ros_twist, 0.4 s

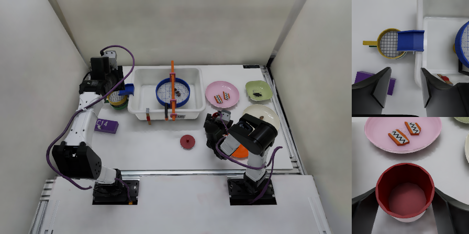R 336 -192 52, 93 -32 -16, -33 -94 -1, 74. L 399 296 270, 79 2 -61, 4 -100 3, 46. Camera -201 36 959, 52 0 -85, -1 -100 0

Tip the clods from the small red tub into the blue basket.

right_twist: {linear: {x: 0.000, y: -0.001, z: 0.001}, angular: {x: 0.02, y: -0.02, z: -0.02}}
right_gripper: {position: 0.087}
left_twist: {linear: {x: 0.000, y: 0.000, z: 0.000}, angular: {x: 0.00, y: 0.00, z: 0.00}}
left_gripper: {position: 0.046}
